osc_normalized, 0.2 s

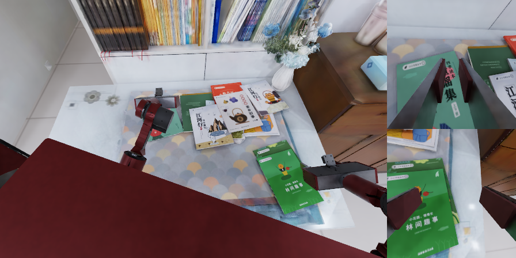R 466 -313 106, 61 11 -78, 40 -90 18, 86. L 576 328 94, 71 17 -68, 31 -94 10, 18. Base. Head 19 57. Camera 91 18 725, 51 18 -84, 33 -94 0

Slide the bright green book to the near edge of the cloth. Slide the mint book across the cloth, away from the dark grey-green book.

[0.125, 0.320, -0.092, -0.017, 0.316, 0.106, -0.82, 0.197, -0.220, -0.133, 0.042, 0.170, 0.067, 1.00, 0.001, 0.000, -0.002, 0.000, 0.000]
